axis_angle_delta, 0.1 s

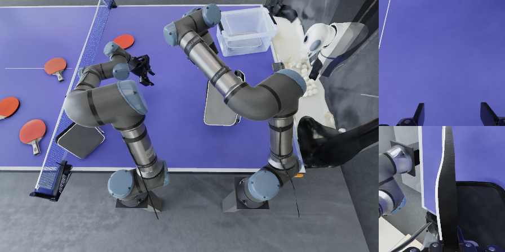R 486 -146 341, -47 -51 -72, 81 7 -58, 17. L 633 241 156, 12 -50 -86, -99 -1 -14, 70. Camera -169 -3 1094, 46 2 -89, 1 -100 -1

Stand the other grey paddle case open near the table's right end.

right position: -0.6 -0.5 1.0; rotation: -0.08 -0.50 0.86 5.8; gripper: 0.0
left position: 0.1 0.0 0.3; rotation: 0.99 0.10 -0.09 0.8; gripper: 7.0
